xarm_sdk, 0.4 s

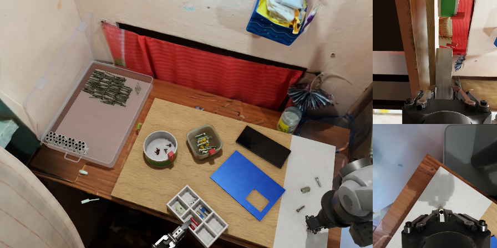R 200 -336 53, 0 -1 -100, -3 100 -1, 11. L 299 -27 48, 49 -87 0, 1 0 100, 30. Camera 123 27 896, 49 -14 -86, -27 -96 0
right.set_servo_cartesian([200.2, -336.2, 53.0, -179.6, -0.1, -178.0])
right.set_gripper_position(101)
left.set_servo_cartesian([299.1, -27.2, 48.3, 90.0, 0.4, 29.1])
left.set_gripper_position(283)

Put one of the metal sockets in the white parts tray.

right.set_servo_cartesian([199.7, -335.0, 82.7, -180.2, -0.1, -177.6])
right.set_gripper_position(0)
left.set_servo_cartesian([299.1, -27.1, 48.0, 90.0, 0.4, 29.1])
left.set_gripper_position(0)
